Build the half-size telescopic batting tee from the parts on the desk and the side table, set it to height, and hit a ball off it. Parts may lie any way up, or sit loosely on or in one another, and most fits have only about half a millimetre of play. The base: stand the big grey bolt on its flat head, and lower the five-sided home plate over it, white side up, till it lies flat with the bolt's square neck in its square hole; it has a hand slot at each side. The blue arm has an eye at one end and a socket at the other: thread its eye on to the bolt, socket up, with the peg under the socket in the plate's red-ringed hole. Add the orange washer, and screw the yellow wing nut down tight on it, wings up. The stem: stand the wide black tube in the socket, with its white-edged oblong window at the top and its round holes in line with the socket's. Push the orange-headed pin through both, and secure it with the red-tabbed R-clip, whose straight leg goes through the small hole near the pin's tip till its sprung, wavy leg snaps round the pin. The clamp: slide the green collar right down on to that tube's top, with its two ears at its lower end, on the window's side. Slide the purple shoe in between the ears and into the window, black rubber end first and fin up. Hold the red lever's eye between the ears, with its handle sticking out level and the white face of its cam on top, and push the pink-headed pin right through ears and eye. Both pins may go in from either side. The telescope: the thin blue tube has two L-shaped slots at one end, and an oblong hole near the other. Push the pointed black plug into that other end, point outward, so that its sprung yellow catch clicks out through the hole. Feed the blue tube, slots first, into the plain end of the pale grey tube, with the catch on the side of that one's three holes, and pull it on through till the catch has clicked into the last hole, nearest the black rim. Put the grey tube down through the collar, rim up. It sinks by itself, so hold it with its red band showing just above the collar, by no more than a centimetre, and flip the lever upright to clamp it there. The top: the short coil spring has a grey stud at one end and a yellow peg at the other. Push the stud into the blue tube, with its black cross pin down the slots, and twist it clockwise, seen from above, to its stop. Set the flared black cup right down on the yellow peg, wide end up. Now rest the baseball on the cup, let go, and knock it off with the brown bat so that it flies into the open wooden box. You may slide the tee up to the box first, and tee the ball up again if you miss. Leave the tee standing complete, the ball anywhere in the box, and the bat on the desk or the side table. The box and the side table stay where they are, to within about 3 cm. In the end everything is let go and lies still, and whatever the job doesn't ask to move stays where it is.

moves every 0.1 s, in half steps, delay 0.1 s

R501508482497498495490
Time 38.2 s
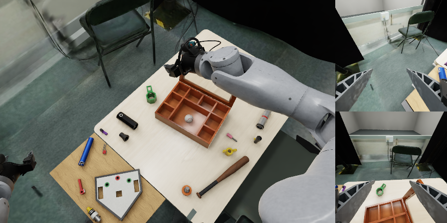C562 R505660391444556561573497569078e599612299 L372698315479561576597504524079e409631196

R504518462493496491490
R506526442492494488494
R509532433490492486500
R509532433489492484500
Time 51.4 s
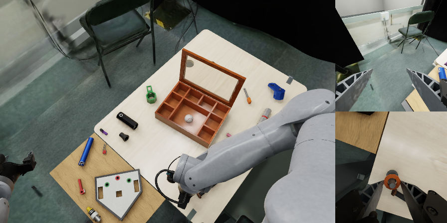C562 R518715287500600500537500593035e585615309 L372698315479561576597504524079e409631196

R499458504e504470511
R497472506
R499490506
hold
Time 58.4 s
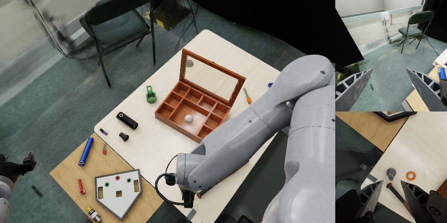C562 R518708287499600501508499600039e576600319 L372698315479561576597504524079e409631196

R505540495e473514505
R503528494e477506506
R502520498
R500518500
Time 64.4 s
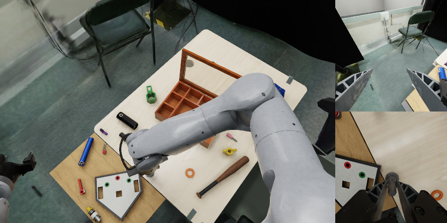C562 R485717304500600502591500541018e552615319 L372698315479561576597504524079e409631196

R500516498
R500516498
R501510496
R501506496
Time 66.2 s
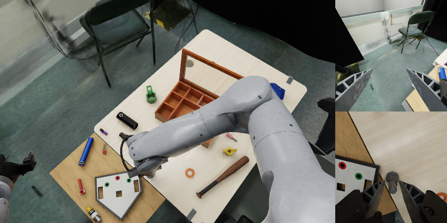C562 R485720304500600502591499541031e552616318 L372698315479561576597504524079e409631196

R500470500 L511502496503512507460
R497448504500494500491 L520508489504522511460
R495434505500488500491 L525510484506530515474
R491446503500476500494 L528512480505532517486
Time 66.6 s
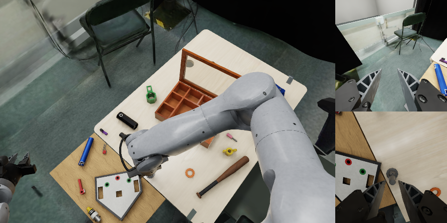C562 R485713303501600501590499544026e552613319 L375697315484557581599509513030e408630195

R491466503502466502500 L528512480503532517500
R496480501502462500500 L530512481503532517500
R496484497500462500500 L527512482505534517500
R494488499500462500500 L527512482505534517500
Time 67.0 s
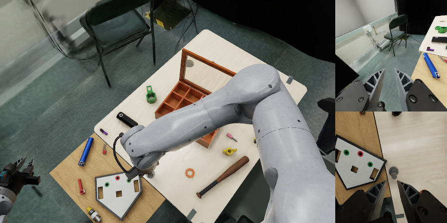C562 R484707303500600501577499564022e552609321 L382699312498552586597522489022e407627193

R494488497500462500500 L525510482503532517500
R494490497500462500500 L525506486505532517500
R492490497502462500500e498498502 L525506486505534517500
R494492497502462500500e496500499 L525506486503534517500
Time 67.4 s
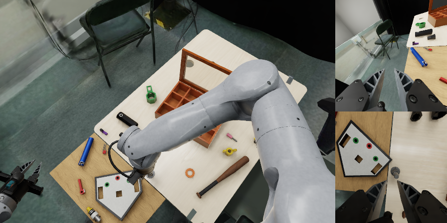C562 R483705302500600501556499583022e551606322 L388701309513549586588534467022e407627193

R493496491498462500500 L526504488503534517500
R495498493498462500500 L526506488503534517500
R494494499500462500500 L528506489503532517500
R496494499502462500500 L528506491503532519500
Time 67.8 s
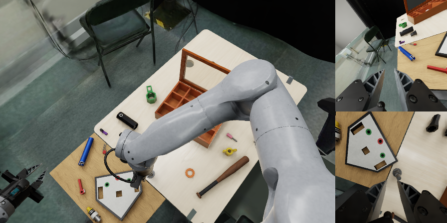C562 R482705300500600500531500595022e549606322 L394702305528550582572545448022e406626195

R494496497502462500500e477468506 L528506491503534519500
R495498495500462500500e470462507 L526504490503534517500
R493494503502460498500 L526504490503534517500
R496494501502462498500 L528504491501534518500
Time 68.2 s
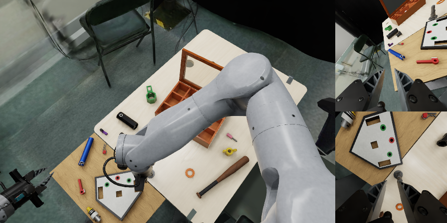C562 R481705299499600500503500600022e546601323 L400703303541553574550555433022e405626198

R496496497500464500500 L528504491501532518500
R496498497500464500500e461452501 L528504491501534518500
R496500499502462500500e449440499 L530504491501534520500
R492494509506460499500 L528502493501532520500
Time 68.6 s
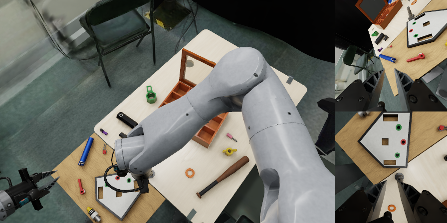C562 R481705297499600498477501597022e541597323 L405705300550559563524560424022e405625200

R493496503502462498500 L530500491501534518500
R492498499502462500500 L528502491499534520500
R494500501502462500500e446448485 L528504491499532520500
R494500499502462500500e442446482 L530502491501532520500
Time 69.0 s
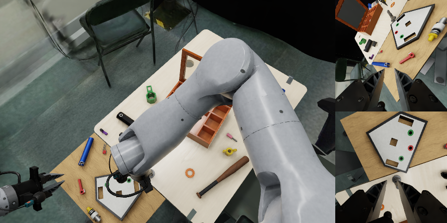C562 R480705296499600499451501587022e533589322 L410706297554568550497561421022e404624202

R493498507504460499500 L530502489499534520500
R493500503502462498500 L530502491499534520500
R493502503502462500500 L528502493498532522500
R494502501502462500500 L530502491498532522500
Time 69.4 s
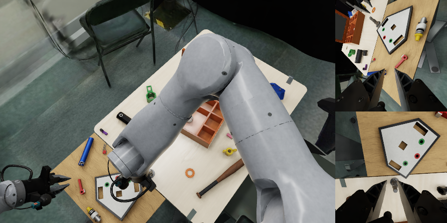C562 R479706295500600499428501570022e524582318 L416708294553577536469557424022e403623204

R494502499502462500500 L530502491498532522500e490482512
R492502499502462500500 L530504489498532522500e489482514
R494502499502462500500 L526502488498532524500
R494504501502462500500 L524502490496530524500
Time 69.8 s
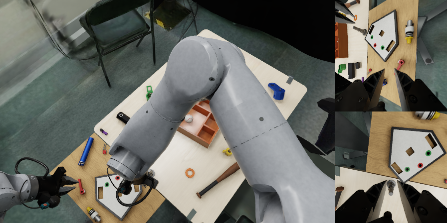C562 R478707294500600499412500547022e518579315 L421709292547585523444549433022e402621206

R494506499502462500500 L528502491498530524500
R494508499502462500500 L530504493498532524500
R494508499502462500500 L530504491496532524500e494488521
R494510499502462500500 L530502491498530524500e494486525
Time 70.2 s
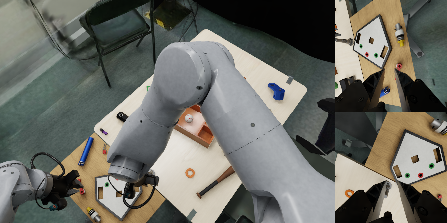C562 R477709293500600499402500520022e513577312 L426710289534593511423535447022e402620209

R494510499502462498500 L528502491498530526500
R494512499500466498500 L528502489498530526500
R494510499500470500500e489506492 L530502493498526522500
R496506501502480500500e496506497 L521502495498518514500
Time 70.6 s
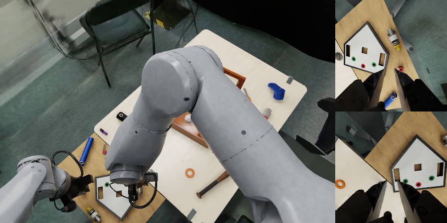C562 R476711292500600499400500494022e508577309 L431711286518598504409518464022e401619213

R498506498500488500500 L516502499498514512500e498490522
R496504497500490500500 L513500496500514514500e498486524
R496504497500490500500 L515500496500516514500
R498502500500492500500 L513500498498512510500
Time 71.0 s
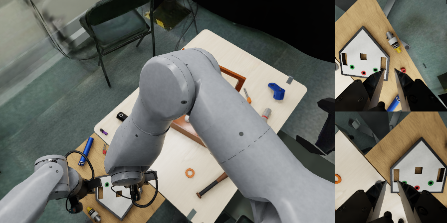C562 R476712292501600500401501484022e507578308 L434712285508600501404508473022e402618217

L513500498498512510500
L511502496500512512500
L511502498501508508500
L506500499e498490512
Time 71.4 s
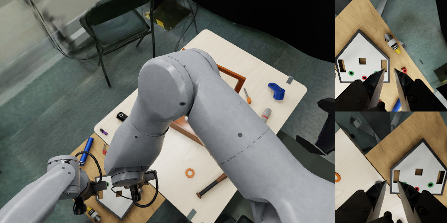C562 R476712292501600499402501482022e506578308 L435712284500600500402500481022e402619219

Le496490510
hold
hold
hold
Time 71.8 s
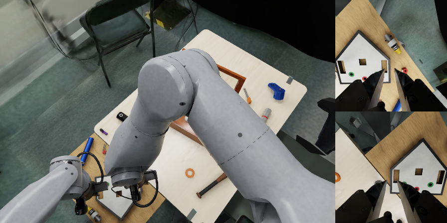C562 R476712292501600500402501482022e506579308 L436712284499600500402499482022e402618221

R500516500 L504514503
R502530500 L506528503
R505536497 L507534497
R503532496 L507532495496500497500
R502522498 L505522497e502498513
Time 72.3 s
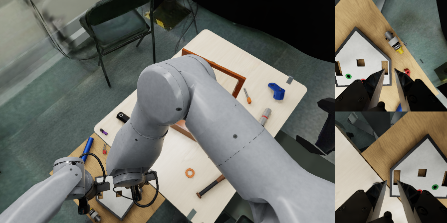C562 R475717293500600500402500482022e506582308 L437716285500600500402500482022e403620222

R503518496e509522508 L500518498e500494512
R502516498e509522508 L498514502
R503516496 L498514502
R500516498 L500514500
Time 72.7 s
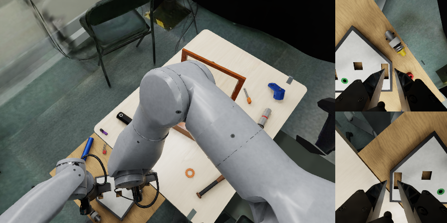C562 R476721292501600500402500481022e506587308 L437720285501600499402500482022e404620224

R500516498 L501516496
R500516498 L503518496
R502510498 L502512498
R502504498 L502506498e499494508
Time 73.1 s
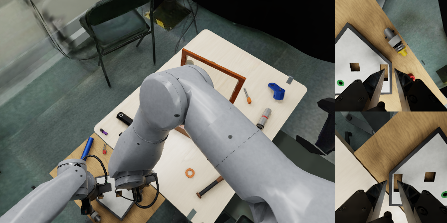C562 R476723292501600500402500482022e506589308 L437722285500600499402500482022e404621224

Le497492506
hold
R500500498500502500478 L498500502502500500478
R500500498500502500478 L500500500502500500478
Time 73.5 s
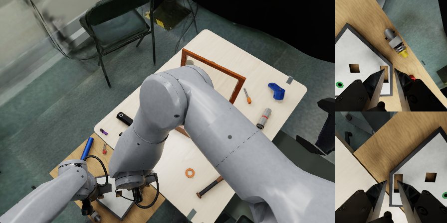C562 R476724292501600500402501482016e506589308 L437723285500600499402500482016e404620225

R500500500500500500490 L502500498500500500490
R498500500500500502491 L502500498500500500491
R498500500500500502491 L502500498500500500491
hold
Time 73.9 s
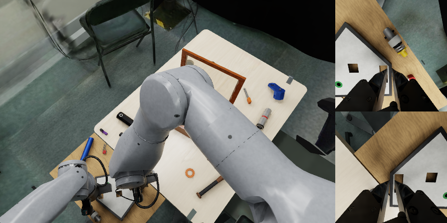C562 R476724292501600500402501482010e506589308 L437723285500600500402500482010e404620225

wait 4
R498488500 L502486500
R500474500 L502474500
R499444504 L501444504
R495422507 L499420508
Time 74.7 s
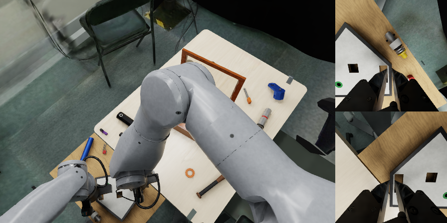C562 R477720291501600499402501481010e507586309 L437720283500600499402500481010e404619224

R514430523 L518430525
R538448537 L542448542
R545464536500504500491 L548464541502504498491e512488549
R549478537e547476522 L551478543e519494554
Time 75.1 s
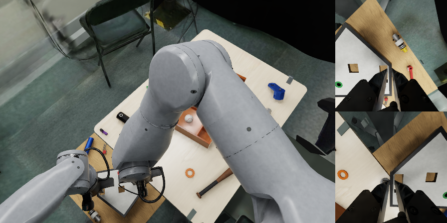C562 R482709295501600499402500482010e512575311 L442708287500600499402500481010e403615227

R554492542 L555490548
R560496541500504500491 L563496549500504500491
R536496526 L539496533
R530496525 L533496530
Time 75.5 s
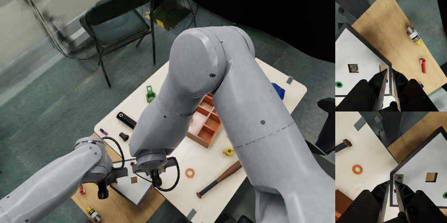C562 R492708302501600499401501483010e520572315 L453707294500600498401500483010e408616237

R532498526 L533496530
R536496526502504500491 L539496531
R529496521 L532496526
R521498518 L525496522
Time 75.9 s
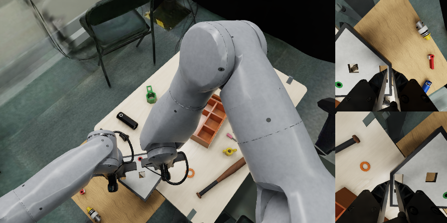C562 R499707306501600499401501484010e524570317 L459707299500600498401500484010e412617243

R516498515 L519496518
R512500510 L516500515502502500491e511490520
R510504510 L514504515e509490520
R509506510 L510504512
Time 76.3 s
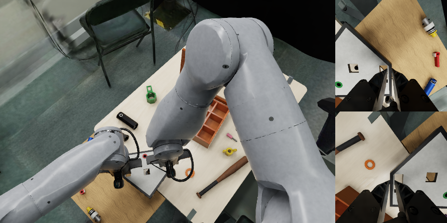C562 R502708308501600500401501485010e526570317 L463707302500600499401500484010e414617247

R507506507 L510504512
R509506508 L510506510
R505504505 L509504508
L505502505
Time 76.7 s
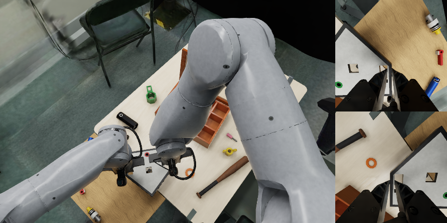C562 R504709310501600500401501485010e527570318 L464708303500600499401500485010e416617249

Re510504504 L501500504
Re510504504
hold
hold
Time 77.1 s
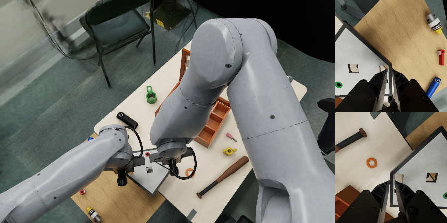C562 R504709310501600500401501485010e528571318 L465708303500600499401500485010e416617249

hold
R496506501 L500506502
R492514501 L495514503
R494524499 L496526501
R496532497 L500532498
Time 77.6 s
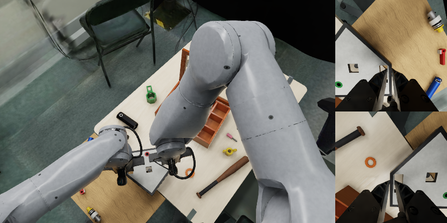C562 R504711311501600500401501485010e528573319 L464710304500600500401500485010e417618249

R499522496 L503522496
R501520496 L503520496
R500520500 L502520500
R498522498 L502520498
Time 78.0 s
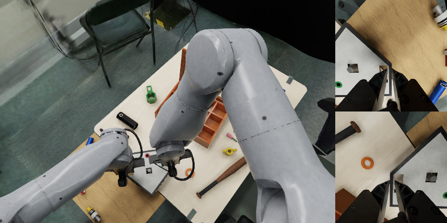C562 R504715311501600500401501485010e526577319 L464715304500600500401500485010e418620249

R498514498 L502514498
R500512498 L502512498
R500514500 L502514500
R498516498 L502516498
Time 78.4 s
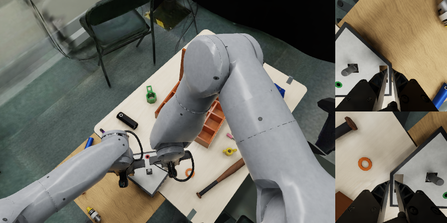C562 R504719311501600500401501485010e526580319 L464718304500600500401500485010e419621249

R498516498 L500516498
R500510498 L502510498
R500504500 L502504498
hold
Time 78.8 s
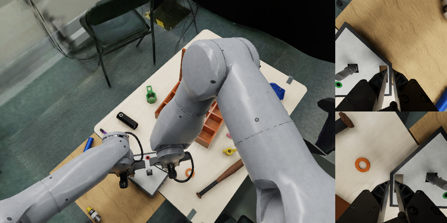C562 R504721310501600500401501485010e525582319 L464720304500600499401500485010e420622249

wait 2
R500504500500502500491 L502502502500502498491
R500508498 L502506502500504500491
R500510498 L502508502
R500510498 L502510500
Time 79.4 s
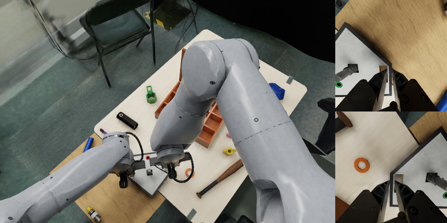C562 R504722310501600500401501486010e525583319 L464721304500600500401500486010e420623249

R500510498 L502510500
R498510498 L500510498
R498506498 L500506500
hold
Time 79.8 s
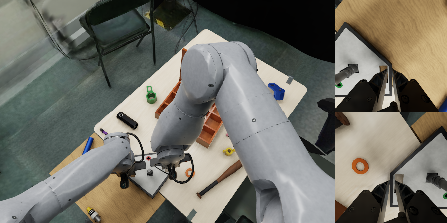C562 R504724310501600500401501486010e525585319 L464723304500600500401500486010e421623250

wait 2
R498502500500502502514 L500502500500500500514
R498502500500502502512 L500502500500500500511
R500502500500502500509 L500500498500500500509
L496502497
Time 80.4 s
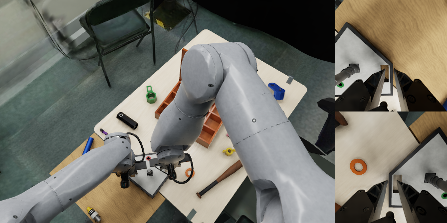C562 R503724310500600499401500486020e525585319 L465723304500600500401500487019e421623250

L496502497
L494502499
L494502499
L494502497
L494502497
L494502497
L494502499
L494502499
L494502497
L496502497
L496502499
L496502499
L496502499
L496502497
L496502497
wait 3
R500480500 L498480500
R500460500 L498460500
R523444510498492498540 L497446506
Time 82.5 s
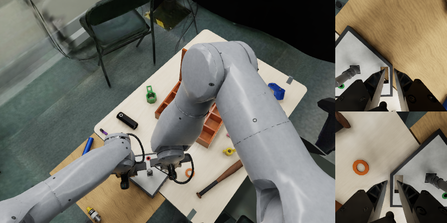C562 R504722310501600499401501487020e525583319 L465721303500600499401500487020e421623249

R548438516497484495540 L497444508
R567456524495480491540 L497464508
R567474524495480491522 L499486508
R569486522495480491510 L498498502
